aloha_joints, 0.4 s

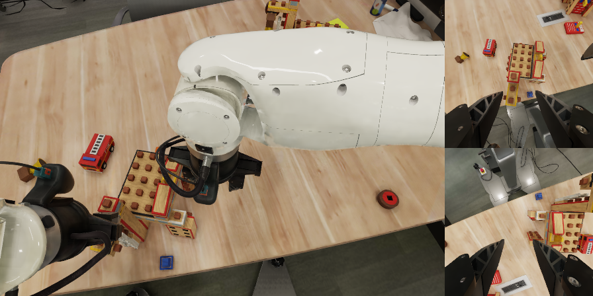R joints 40 -59 -34 -104 28 -8 72, 378 -88 270, 0 0 -100, 41 91 0, 49. L joints -57 -36 41 -134 -168 30 56, 346 123 294, 38 -15 -91, -31 -95 3, 59. Camera 171 -46 744, 50 -12 -86, -24 -97 0
[-0.989, -0.620, 0.719, -2.332, -2.941, 0.526, 0.975, 0.66, 0.703, -1.026, -0.596, -1.823, 0.492, -0.143, 1.254, 0.54]

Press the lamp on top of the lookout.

[-0.737, -0.882, 0.552, -2.412, -3.027, 0.146, 1.068, 0.66, 0.725, -0.769, -0.733, -1.950, 0.317, -0.248, 1.224, 0.54]
